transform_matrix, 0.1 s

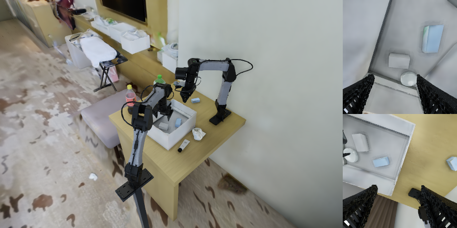R 161 -182 213, 1 11 -99, 35 -93 -10, 86. L 186 21 140, 4 -2 -100, -88 -48 -3, 83. Camera -546 628 1040, 54 -51 -67, -68 -73 0
right matrix: 0.935 0.355 0.015 0.161 0.351 -0.929 0.115 -0.182 0.054 -0.102 -0.993 0.213; gripper: 0.086
left matrix: 0.478 -0.877 0.042 0.186 -0.877 -0.479 -0.022 0.021 0.039 -0.026 -0.999 0.140; gripper: 0.083

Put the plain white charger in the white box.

right matrix: 0.941 0.334 0.060 0.163 0.329 -0.941 0.081 -0.199 0.084 -0.057 -0.995 0.219
left matrix: 0.440 -0.898 -0.004 0.182 -0.898 -0.440 0.008 0.020 -0.009 0.001 -1.000 0.117; gripper: 0.082
